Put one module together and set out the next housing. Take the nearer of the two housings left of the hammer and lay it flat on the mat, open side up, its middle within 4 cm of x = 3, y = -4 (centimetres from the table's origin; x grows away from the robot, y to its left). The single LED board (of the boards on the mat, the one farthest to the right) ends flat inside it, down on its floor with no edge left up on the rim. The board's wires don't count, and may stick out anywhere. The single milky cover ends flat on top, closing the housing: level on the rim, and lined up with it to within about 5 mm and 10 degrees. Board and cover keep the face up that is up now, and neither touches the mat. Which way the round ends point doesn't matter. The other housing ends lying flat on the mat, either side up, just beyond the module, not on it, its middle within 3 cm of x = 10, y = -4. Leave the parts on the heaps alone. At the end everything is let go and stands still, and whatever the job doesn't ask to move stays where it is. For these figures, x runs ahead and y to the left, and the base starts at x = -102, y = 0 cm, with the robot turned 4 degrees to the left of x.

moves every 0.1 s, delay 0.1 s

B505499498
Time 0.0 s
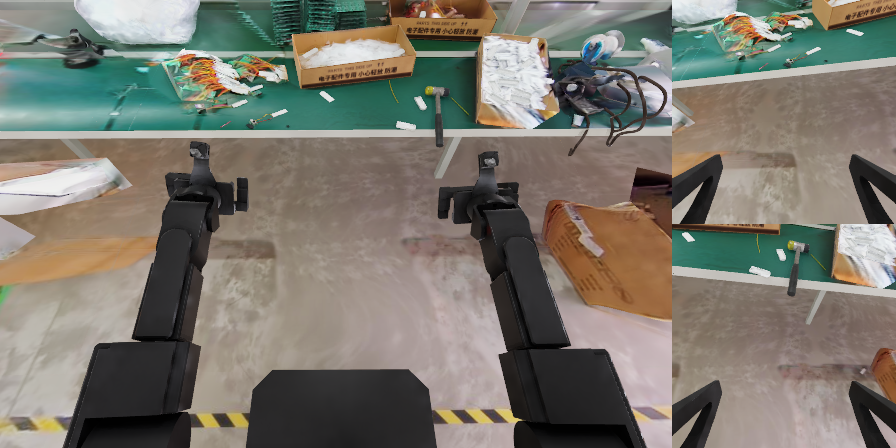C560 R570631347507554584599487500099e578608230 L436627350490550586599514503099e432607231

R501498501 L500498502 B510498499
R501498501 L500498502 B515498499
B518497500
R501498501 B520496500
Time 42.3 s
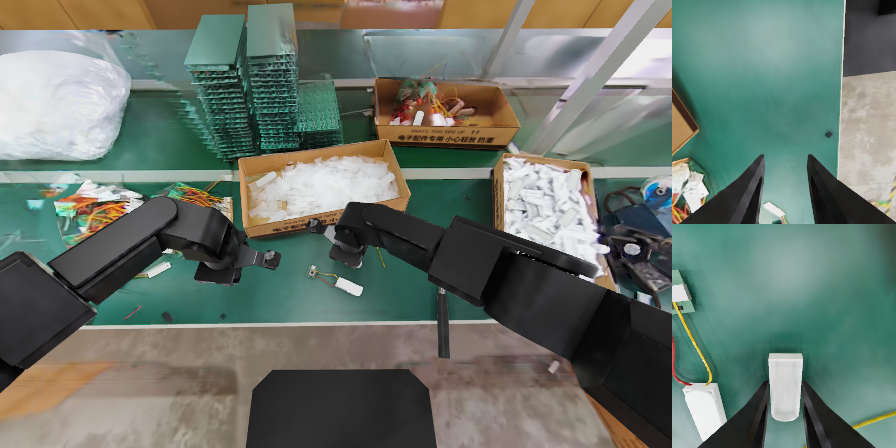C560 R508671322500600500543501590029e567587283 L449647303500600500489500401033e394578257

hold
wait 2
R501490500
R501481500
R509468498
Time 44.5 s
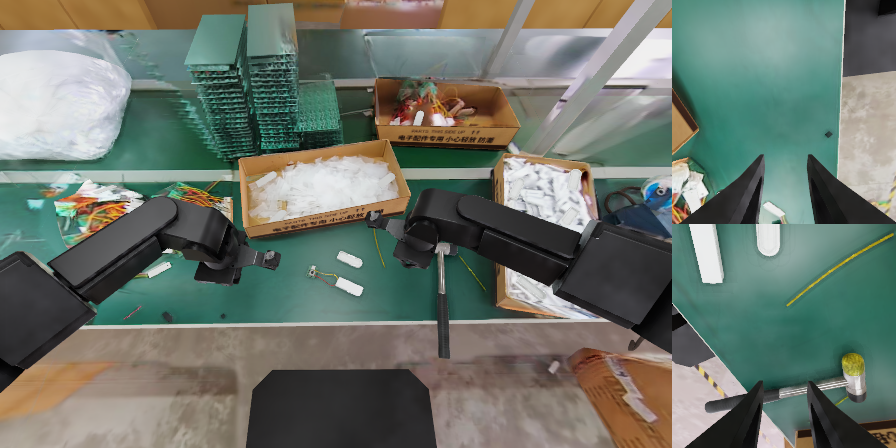C560 R538648312501600499543501590033e603576275 L449647303500600500489500401033e394578257

R500497501
R500498501
hold
hold
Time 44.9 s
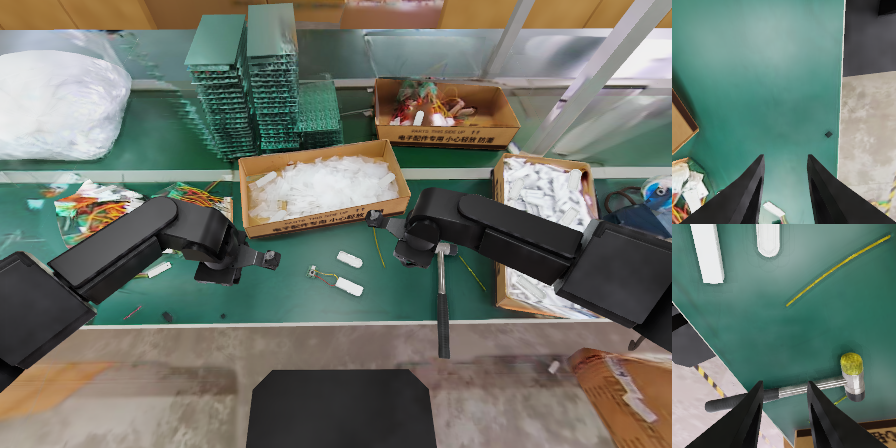C560 R538647312501600499543500590033e604576275 L449647303500600500489500401033e394578257

hold
hold
hold
hold
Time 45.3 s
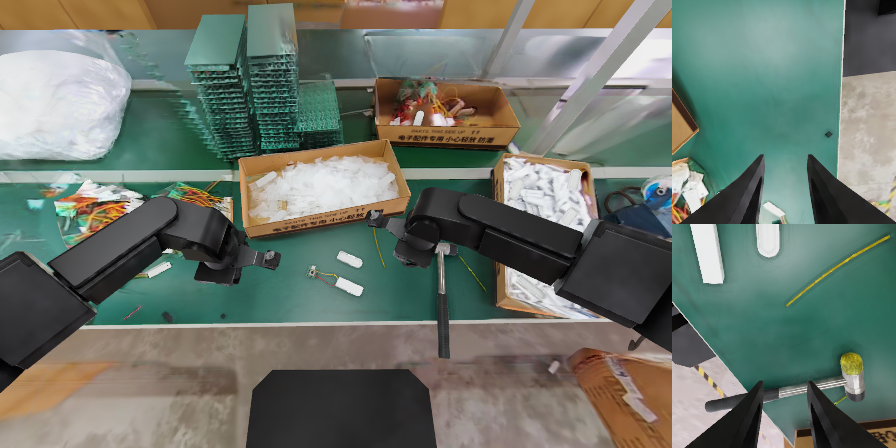C560 R538647312501600499543500590033e604576275 L449647303500600500489500401033e394578257

hold
hold
hold
hold
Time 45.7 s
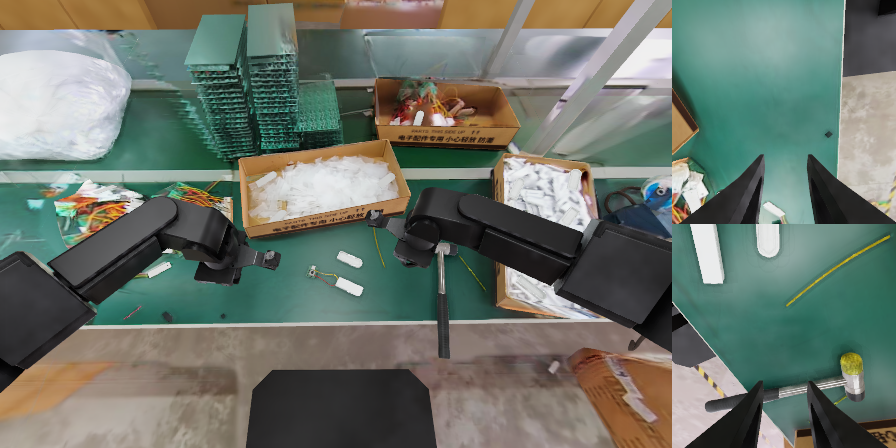C560 R538647312501600499543500590033e604576275 L449647303500600500489500401033e394578257

hold
hold
hold
hold
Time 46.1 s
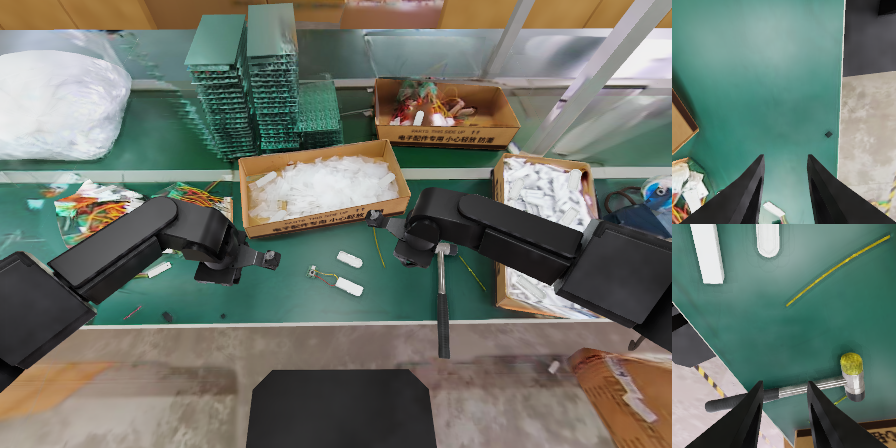C560 R538647312501600499543500590033e604576275 L449647303500600500489500401033e394578257

done
